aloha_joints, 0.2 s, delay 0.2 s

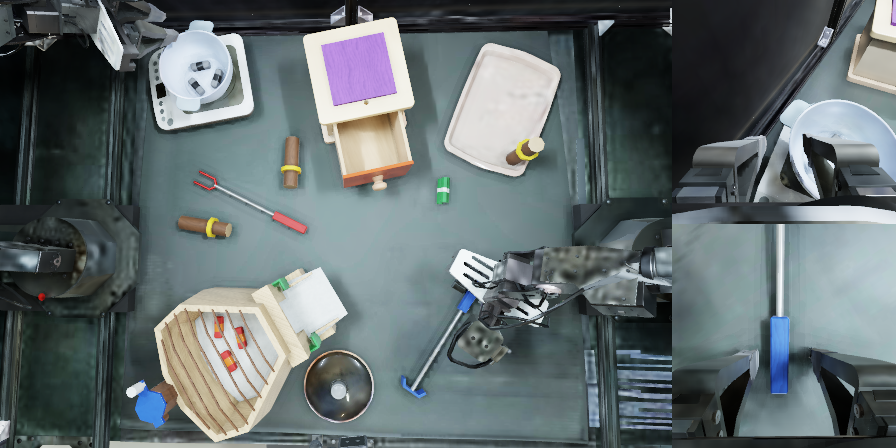R joints 3 -2 54 24 29 -74, -57 -204 12, -22 16 -96, 55 84 1, 42. L joints 83 -1 39 -68 38 101, 369 300 116, 38 -64 -67, -85 -53 3, 33. Camera -1 5 702, 9 3 -100, 0 -100 -3
[1.446, -0.009, 0.683, -1.194, 0.659, 1.768, 0.50, 0.053, -0.040, 0.937, 0.426, 0.513, -1.286, 0.66]

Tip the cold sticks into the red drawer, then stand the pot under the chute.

[1.419, 0.071, 0.718, -1.319, 0.619, 1.916, 0.49, 0.053, -0.040, 0.937, 0.426, 0.513, -1.286, 0.65]
